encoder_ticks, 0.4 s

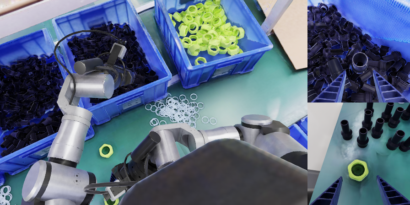R joints -33 -28 56 -113 -56 60 -123, 195 119 73, -12 73 -67, 99 16 0, 63. L joints -73 9 -38 -40 57 47 108, 575 -112 124, 43 -54 -72, -78 -63 1, 50. Camera 139 4 862, 33 -18 -92, -48 -88 0
1676,1728,2684,759,1414,2730,652,63,1218,2149,1611,1588,2699,2578,3277,50

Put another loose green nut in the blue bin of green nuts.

1679,1744,2695,785,1425,2717,642,68,1228,2175,1605,1521,2683,2608,3234,51
